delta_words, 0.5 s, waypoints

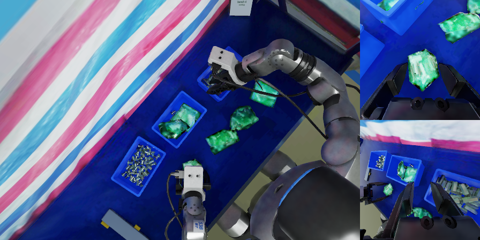R 87 784 208, -65 74 -16, 28 43 86, 33. L 38 875 -29, 3 78 62, 100 -2 -3, 63. Camera 890, 0 99 14, 100 0 0

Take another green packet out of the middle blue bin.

R right 0 tipaway 0 open 1 L left 16 up 65 away 4 tipaway 3 ccw 6 tipright 7 close 27
